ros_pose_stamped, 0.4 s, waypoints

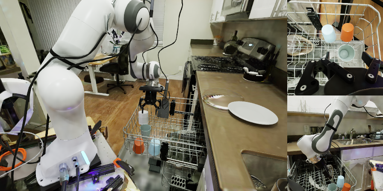R 452 101 -121, -38 -36 -85, -64 77 -3, 88. Camera -24 -490 410, 52 72 -46, 81 -59 0
pose: {position: {x: 0.4520, y: 0.1006, z: -0.1214}, orientation: {x: 0.325, y: -0.906, z: 0.106, w: 0.250}}
gripper: {position: 0.0883}

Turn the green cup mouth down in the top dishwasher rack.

pose: {position: {x: 0.4605, y: 0.1274, z: -0.1655}, orientation: {x: 0.317, y: -0.906, z: 0.092, w: 0.264}}
gripper: {position: 0.0884}
